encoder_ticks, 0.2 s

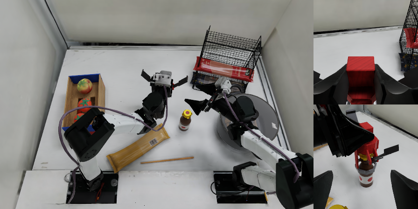R joints 17 65 24 48 -37 5, 303 -107 230, 60 80 9, 80 -60 -1, 80. L joints -50 101 51 56 -39 4, 394 8 209, 98 -18 7, -18 -98 1, 32. Camera -155 46 951, 49 -1 -87, 0 -100 1
2237,2785,2325,2593,1631,2099,80,1479,3195,2629,2687,1599,2098,32

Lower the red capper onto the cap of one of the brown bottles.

2237,2785,2325,2593,1631,2099,80,1477,3209,2623,2709,1593,2099,0
